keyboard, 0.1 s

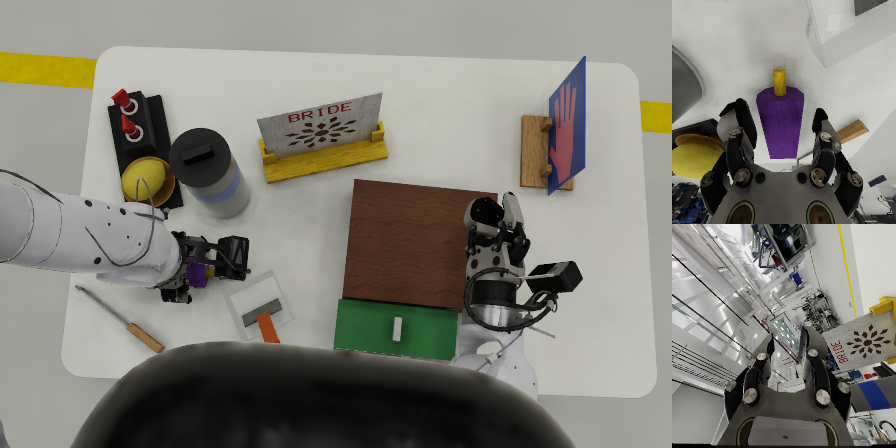R 220 845 206, 11 4 99, -53 85 3, 35. L -246 1065 139, 9 100 -1, -6 -1 -100, 80. Camera 1092, 0 98 20, 100 0 0

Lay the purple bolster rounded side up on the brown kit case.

L> f1 x3
